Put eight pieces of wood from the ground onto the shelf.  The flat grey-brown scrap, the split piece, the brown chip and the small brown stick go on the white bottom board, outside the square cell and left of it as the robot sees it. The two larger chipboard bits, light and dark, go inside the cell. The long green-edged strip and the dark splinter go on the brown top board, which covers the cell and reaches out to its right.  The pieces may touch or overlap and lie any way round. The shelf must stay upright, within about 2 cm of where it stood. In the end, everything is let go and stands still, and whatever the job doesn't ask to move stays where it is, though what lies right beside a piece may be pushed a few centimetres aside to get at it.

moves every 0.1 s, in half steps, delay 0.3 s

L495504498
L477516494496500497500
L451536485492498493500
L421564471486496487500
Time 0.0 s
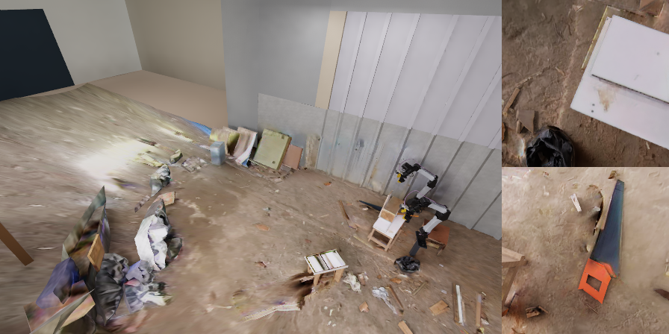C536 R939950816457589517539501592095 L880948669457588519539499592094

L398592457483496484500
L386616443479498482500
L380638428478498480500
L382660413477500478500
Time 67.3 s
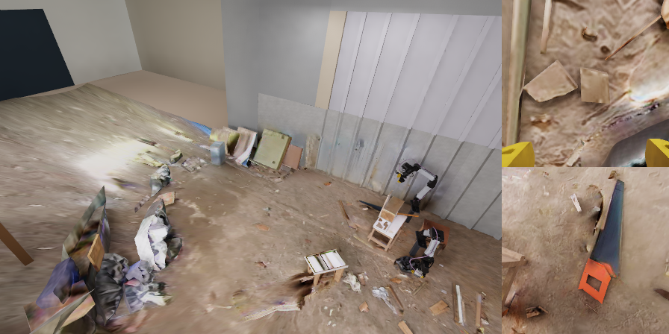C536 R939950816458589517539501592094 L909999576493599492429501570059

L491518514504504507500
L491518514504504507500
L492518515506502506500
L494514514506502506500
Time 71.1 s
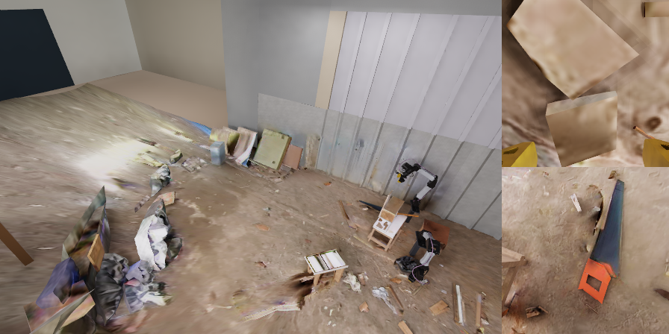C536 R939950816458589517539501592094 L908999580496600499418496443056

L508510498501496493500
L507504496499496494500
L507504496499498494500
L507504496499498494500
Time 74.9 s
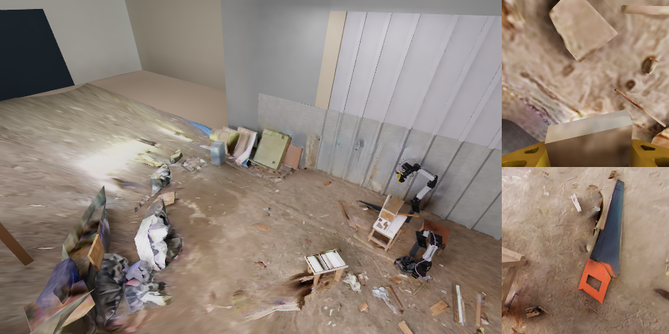C536 R939950816458589517539501592094 L909999579498600498420498440037

L497468506500510504490
L487440527501520511490
L478418543500528518490
L461408568501536522490
L447408589501540524490
L441414606502544526490
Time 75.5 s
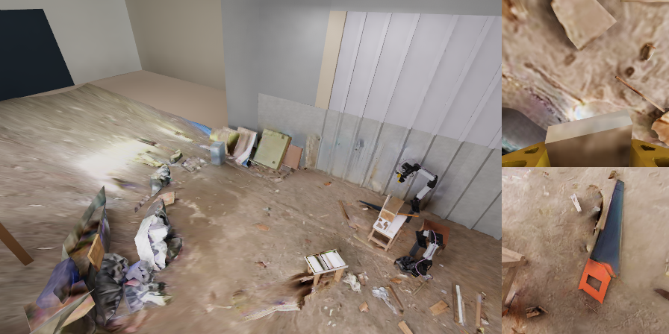C536 R939950816458589517539501592094 L908999582495600499418495444037

L439418611503544528490
L441418611503542528490
L441418611503542528490
L441416611504542529490
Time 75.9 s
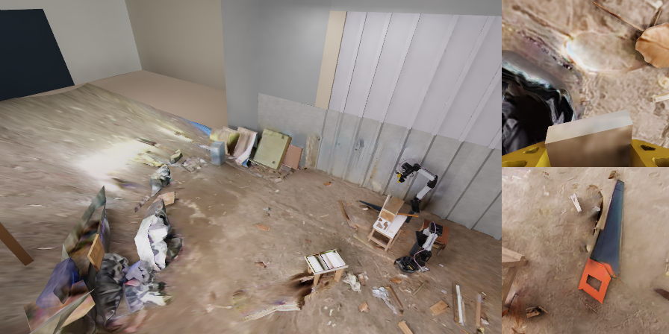C536 R939950816458589517539501592094 L901999595483599500409485461037

L443416614506540528490
L445418615507540526490
L447420618507540526490
L449420617509538525490
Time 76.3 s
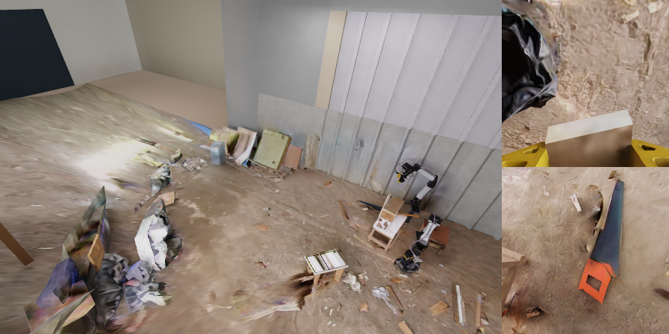C536 R939950816458589517539501592094 L892999612469595505406471482037

L451420617508536523490
L451420617508536523490
L447416614508534523490
L452416609507534526490
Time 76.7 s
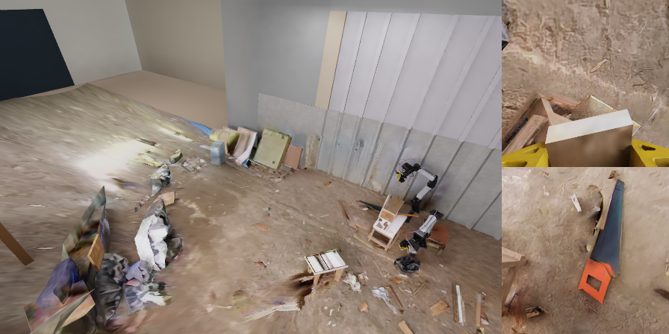C536 R939950816458589517539501592094 L883999629458590514410458504037

L457416607506534528490
L483434597506530528490
L504450588505528527490
L517468575505524522490
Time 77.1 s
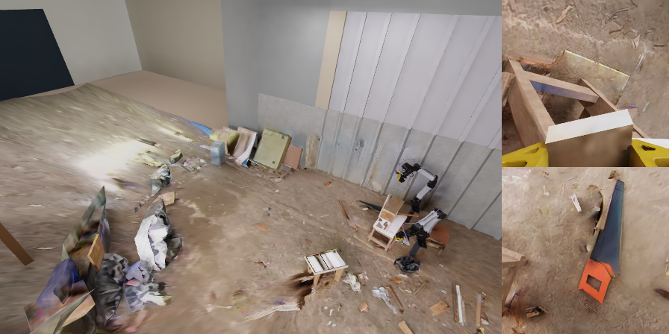C536 R939950816458589517539501592094 L877999648453585525417448522037

L531486572503522519490
L536492572503522519490
L540492572504522520490
L523490551504516520490
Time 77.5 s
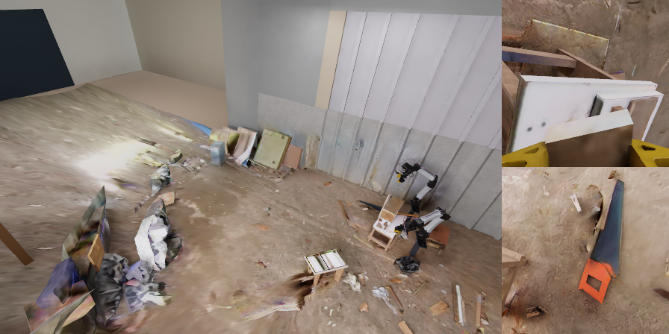C536 R939950816458589517539501592094 L879999662449579534428439533037

L522488550502514521490
L525490555502516521490
L536490567503520523490
L521488548501512520490
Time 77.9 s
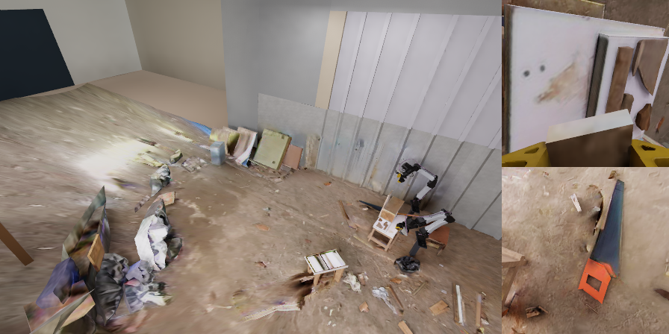C536 R939950816458589517539501592094 L888999672449575542437434541037

L518490547501510520490
L521490552502508521490
L532494565505512522490
L518488547506504520490
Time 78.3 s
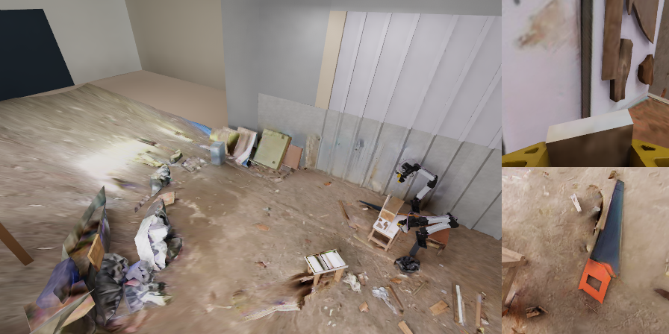C536 R939950816458589517539501592094 L896999682449570550448429547037

L506486546509496520490
L505488556512492519490
L515492567515492519490
L498484547517486518490
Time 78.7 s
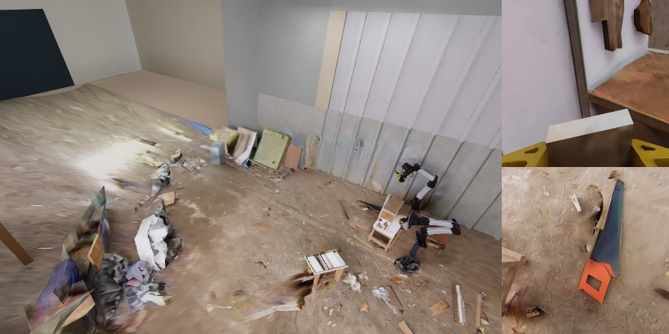C536 R939950816458589517539501592094 L904999692451566556459425552037

L482478539519478519490
L477478537523474517490
L487482543522478516490
L484480533520482512490
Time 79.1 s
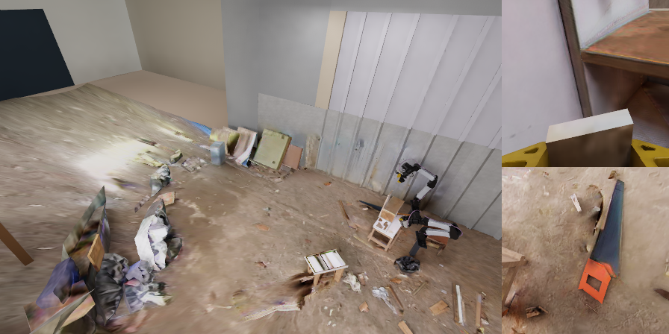C536 R939950816458589517539501592094 L911999700451563560464423552037

L478474527521480514490
L481472528521482514490
L488478529518486513490
L489480526517488511490
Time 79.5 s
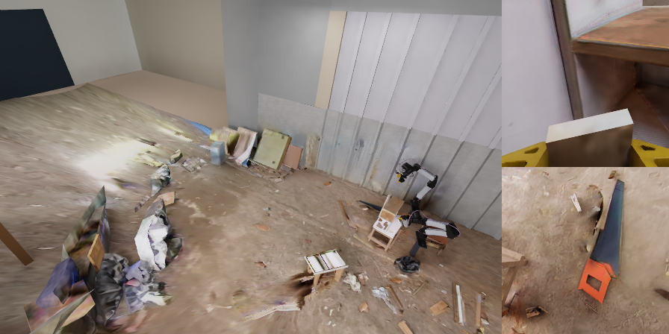C536 R939950816458589517539501592094 L912999705446560560463420547037

L487480523517486511490
L488480524516488509490
L491480525516488509490
L488480520515490508490
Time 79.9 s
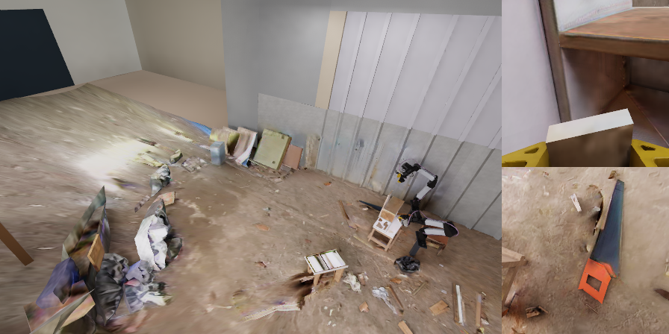C536 R939950816458589517539501592094 L912999708443556560463417543037

L488478515515490508490
L487478509514492509490
L489480508511494508490
L490482507511494508490
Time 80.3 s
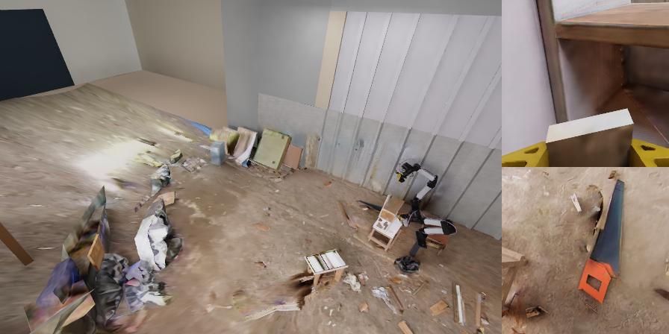C536 R939950816458589517539501592094 L913999710441555559463417541037

L490484507510496506490
L492486506507496505490
L494490506505498504490
L496494502
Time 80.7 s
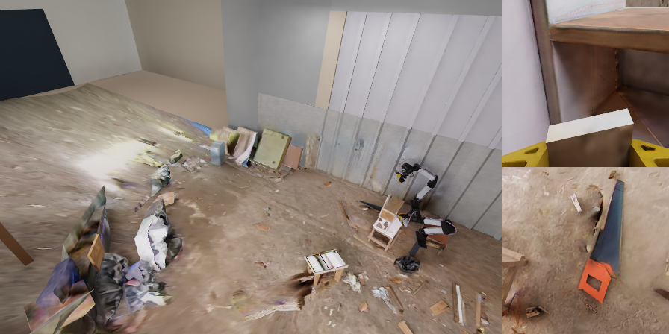C536 R939950816458589517539501592094 L912999711439553559463415538037

L499496503
hold
hold
hold
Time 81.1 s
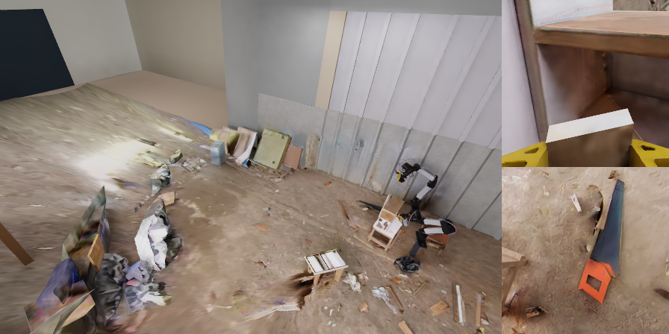C536 R939950816458589517539501592094 L911999712437550560465413535037

hold
L496502505500500500490
L490504512
L482508521
L477508528
L470504534505502502490
L468496542511504503490
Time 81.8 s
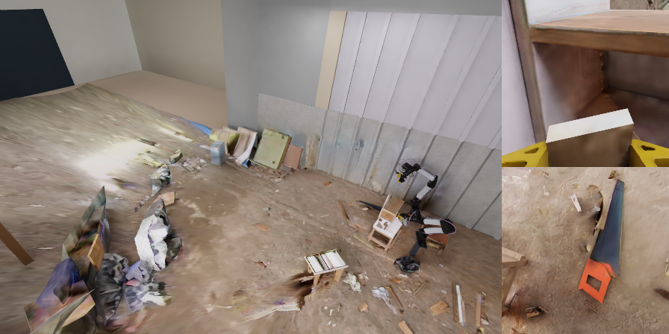C536 R939950816458589517539501592094 L911999712437549560465413535037

L467486549514506504490
L468482551514506506490
L471478552514506506490
L473478548514506506490
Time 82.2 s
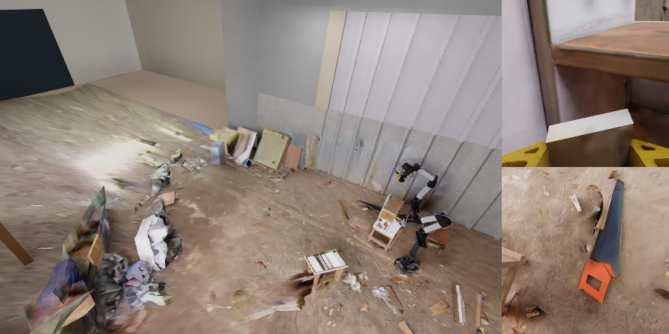C536 R939950816458589517539501592094 L907999714437554556462416539037

L475480543514506504490
L477482537511506503490
L481486533508506502490
L485490528505506502490
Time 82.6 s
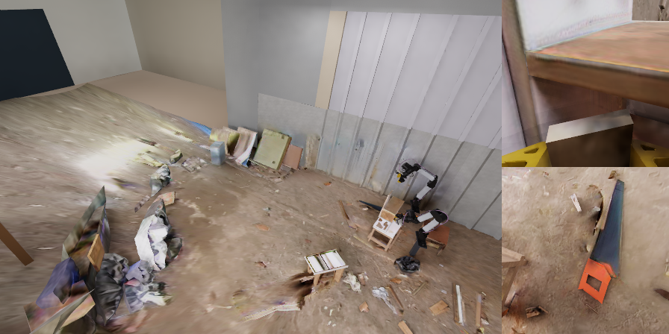C536 R939950816458589517539501592094 L903999718437552557463415537037

L492490523504504500514
L493488517504504500510
L494486514505504502509
L497494511
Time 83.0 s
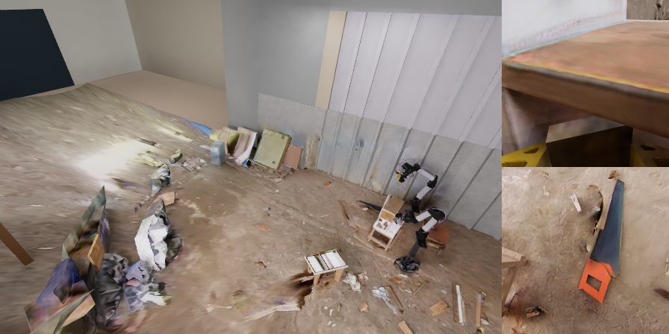C536 R939950816458589517539501592094 L901999721437551558464414537037

L497494511
L497496511
L502496504
L510496497
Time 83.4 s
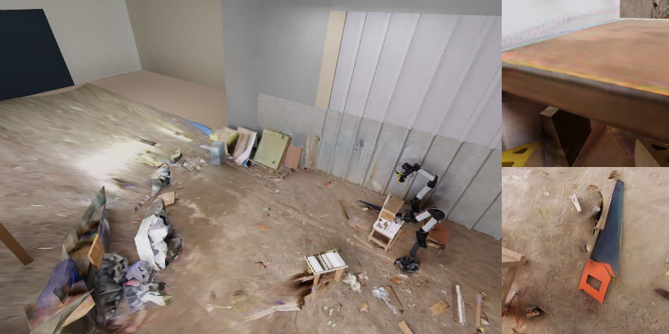C536 R939950816458589517539501592094 L901999721437550559465413536048

L522496482
L533494469
L543490457
L545492449
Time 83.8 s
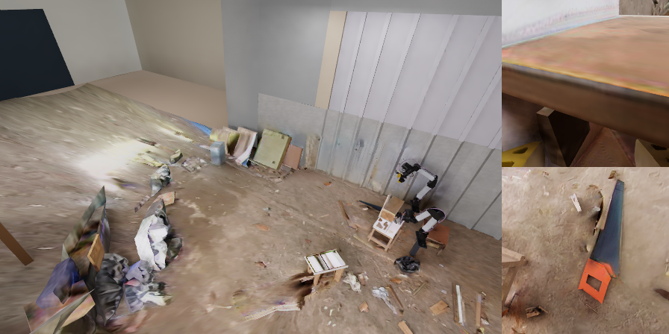C536 R939950816458589517539501592094 L901999722437550560465413535047

L543490444493494495500
L541496436487492493500
L528494424479492491495
L514488416469490489495
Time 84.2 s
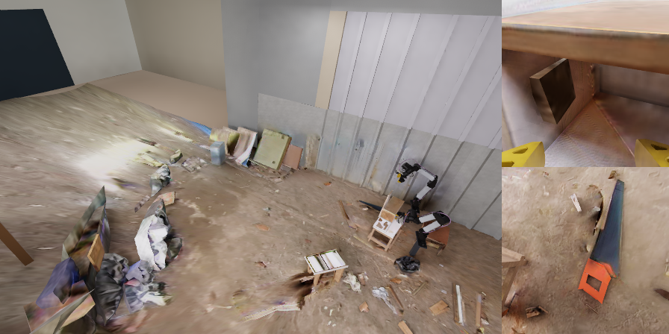C536 R939950816458589517539501592094 L907999719438544565468410531047

L495476405459490488489
L483464403451490485491
L485476411451496485491
L499498426452502482495
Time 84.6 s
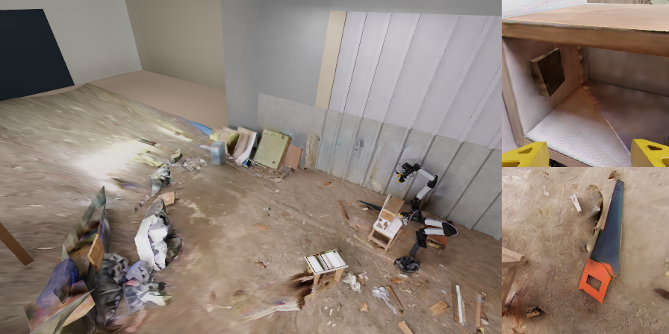C536 R939950816458589517539501592094 L910997711437545564467411531041

L517522450464508483500
L522526468475508486500
L520524483484508491500
L512514489491504496500
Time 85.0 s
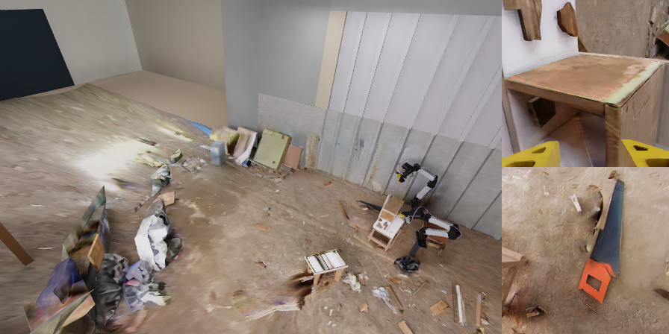C536 R939950816458589517539501592094 L905987701434555552462417541031

L507506492
L505502493
L504502495
L503500496
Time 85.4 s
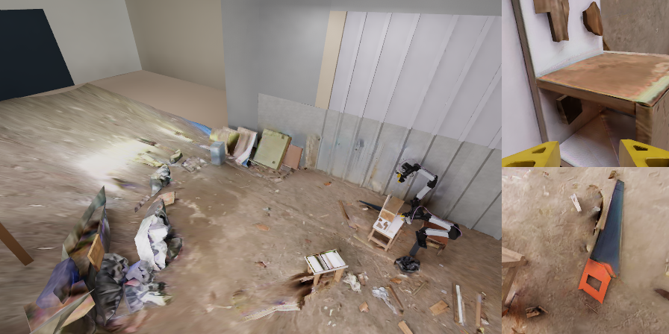C536 R939950816458589517539501592094 L906990699438562549460422548031

hold
hold
hold
hold
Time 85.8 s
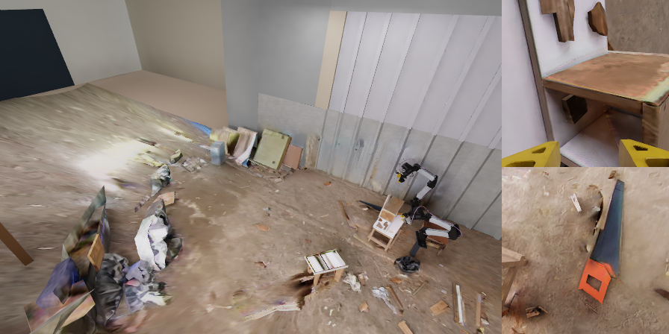C536 R939950816458589517539501592094 L907990698439563548460423549031

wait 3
L497498499
L490498498496498500500
L481498494492498502500
L468500487485496501500
L457506480479496502500
L448506475474496502500
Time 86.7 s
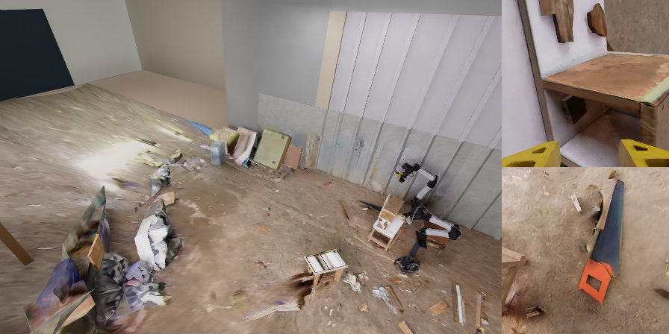C536 R939950816458589517539501592094 L906989698438563548460423550031

L441508470470498502500
L431508464465498503500
L421510454462498500500
L414514444460500496500
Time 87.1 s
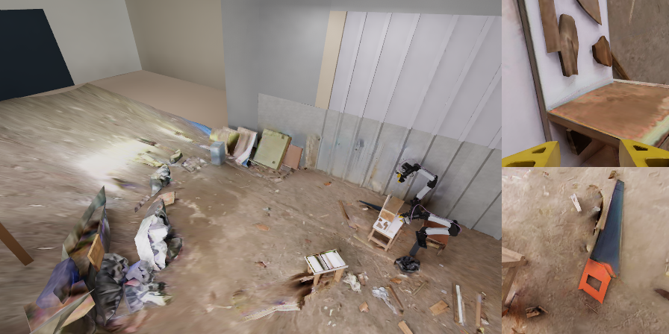C536 R939950816458589517539501592094 L899990694436567537458428555031

L409516431459502495500
L407524418457504491500
L407528405458506488500
L407536389459508483500
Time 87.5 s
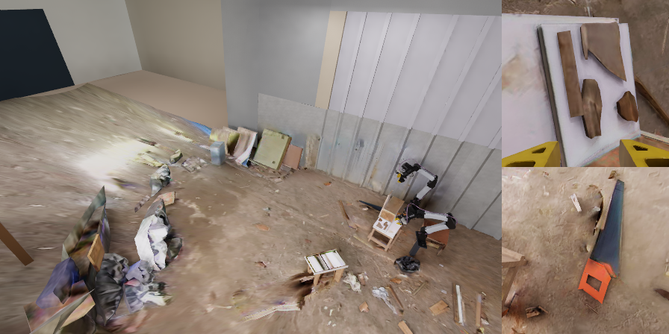C536 R939950816458589517539501592094 L886992685437575518451443566031

L412548372461508478500
L421556356464510474500
L435566342466512470500
L449574328472514468500
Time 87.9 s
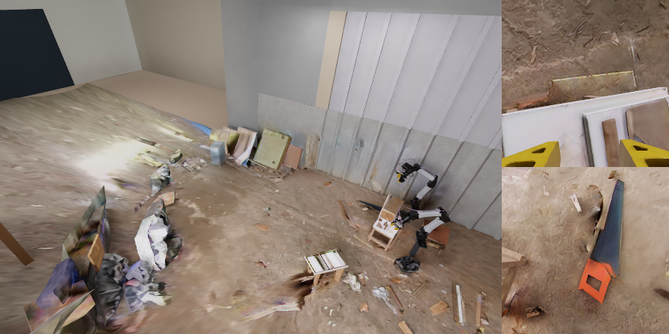C536 R939950816458589517539501592094 L871997667444583499444463574031

L469584317478514467500
L490592311484516465500
L514602312490518464500
L537608313495518464500
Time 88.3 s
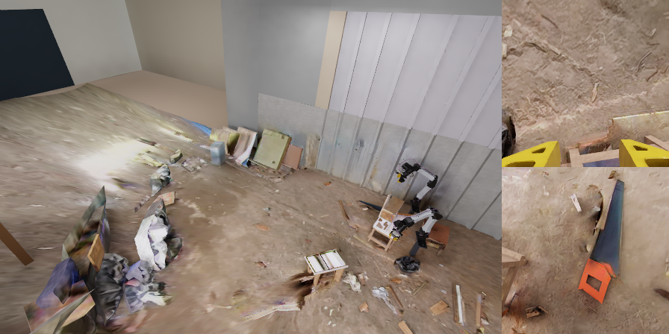C536 R939950816458589517539501592094 L860999639459590484437485576031

L557614321500518466500
L578618332506518468500
L595622346509518470500
L610622362514518475500
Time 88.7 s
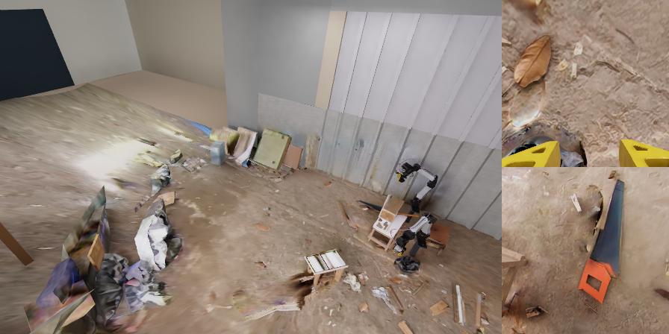C536 R939950816458589517539501592094 L862999605477595480436501577031

L620622384516518478500
L626620404518518483500
L626616426520518487500
L620610445521516489500
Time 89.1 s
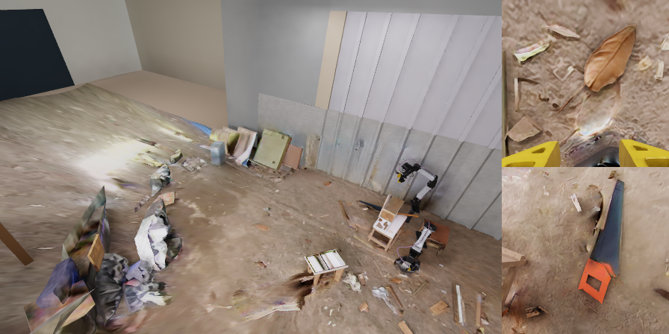C536 R939950816458589517539501592094 L876999580490598482437507578031

L612602463520516491500
L601592481520514496500
L588582494520512499500
L572570503518510500500
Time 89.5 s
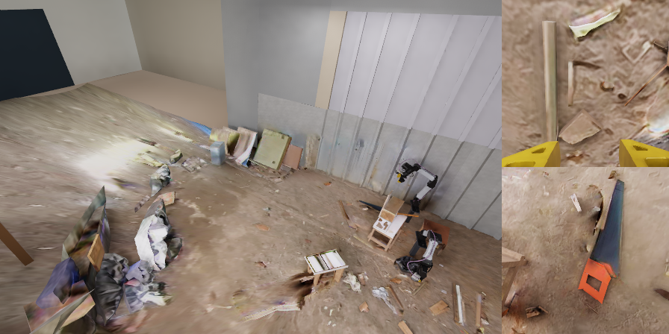C536 R939950816458589517539501592094 L897999562498599490440507580031

L554560512516508501500
L531546520514508501500
L516534526513506502500
L503526528510504502500
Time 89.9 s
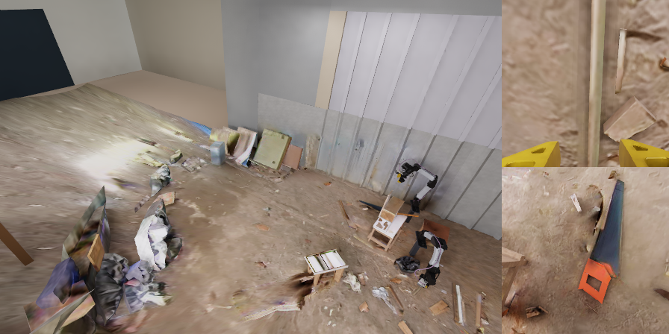C536 R939950816458589517539501592094 L914999555500600496443503582031

L502524529510502502500
L500524530510500502500
L502524530512500501500
L503524532512500501500
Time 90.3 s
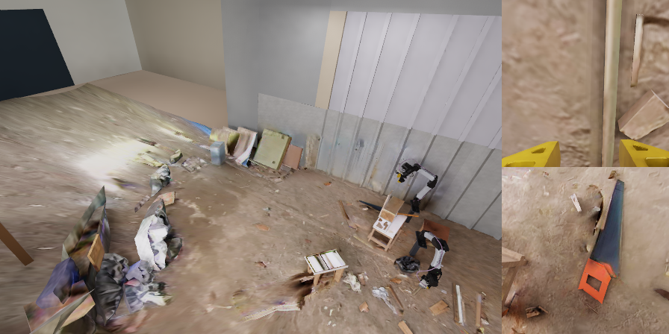C536 R939950816458589517539501592094 L917999554500600497445503583031

L502522530512500501500
L502516526509500500500
L502510521507500501500
L504504516
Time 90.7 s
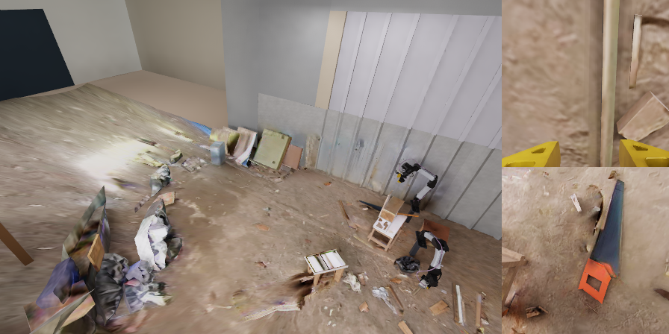C536 R939950816458589517539501592094 L917999554499600498445502584031

L501502511
L503500505
hold
hold
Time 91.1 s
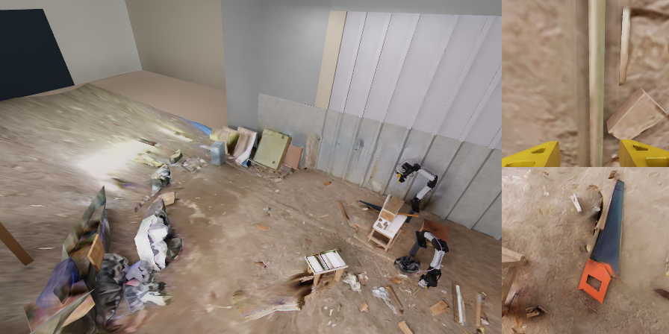C536 R939950816458589517539501592094 L917999557499600501445499584031

hold
L498508496
L496518493496500500500
L492534493
L489544488
L487546484494502501500
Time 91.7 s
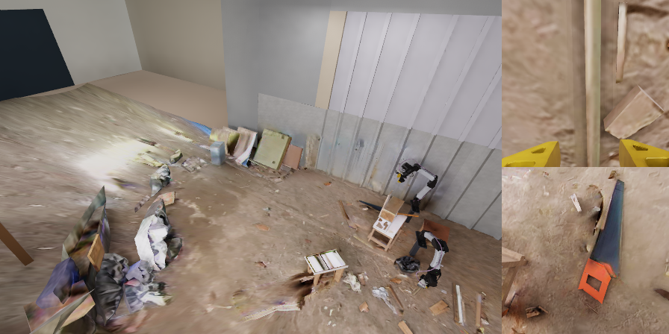C536 R939950816458589517539501592094 L917999558499600502445498584031

L484542479492502502500
L484534470490502503500
L486528469488500504500
L486526469488500504500
